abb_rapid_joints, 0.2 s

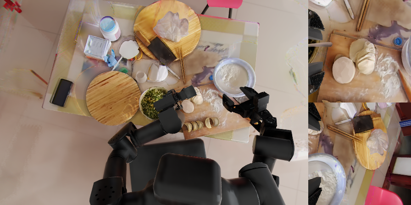R joints 22 -15 -32 -155 -8 74 38, 372 -331 258, 78 21 -58, 26 -97 0, 82. L joints -34 4 -65 -105 -69 89 -95, 375 -74 156, 17 -33 -93, -95 -30 -7, 41. Camera 221 68 1149, 15 -2 -99, -13 -99 0
T_ROB_R: MoveAbsJ [22.4,-15.0,-32.0,-154.8,-8.5,74.1,38.2], vmax, fine, tool0;
T_ROB_R: g_MoveTo 82.4;
T_ROB_L: MoveAbsJ [-33.8,4.2,-64.6,-104.7,-68.9,89.2,-94.9], vmax, fine, tool0;
T_ROB_L: g_MoveTo 41.3;

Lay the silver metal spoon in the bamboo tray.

T_ROB_L: MoveAbsJ [-35.1,2.8,-64.0,-101.0,-71.2,89.2,-96.0], vmax, fine, tool0;
T_ROB_L: g_MoveTo 40.8;
